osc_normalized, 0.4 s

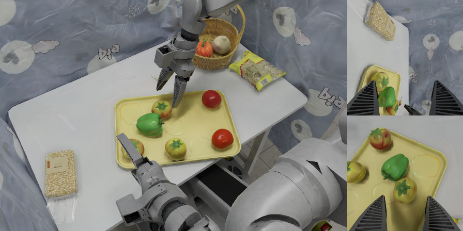R 545 3 95, 1 34 -94, 100 0 1, 90. L 361 248 185, 93 -3 -38, 38 0 93, 119. Camera -46 379 906, 50 -34 -80, -56 -83 0

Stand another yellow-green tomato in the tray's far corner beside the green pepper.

[-0.004, 0.007, -0.005, 0.000, 0.000, 0.000, -0.51, 0.000, 0.000, 0.000, 0.000, 0.000, 0.000, -0.98]
